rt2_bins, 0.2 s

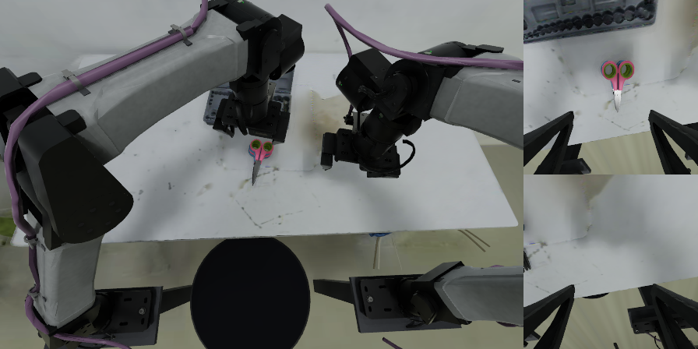R 252 -200 119, -1 0 -100, -23 -97 0, 89. L 335 -1 125, 5 -1 -100, -25 -97 0, 89. Camera 57 0 548, 40 -3 -92, -4 -100 2

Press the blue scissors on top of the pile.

0 128 128 128 128 128 128 0 128 128 127 129 128 128 0
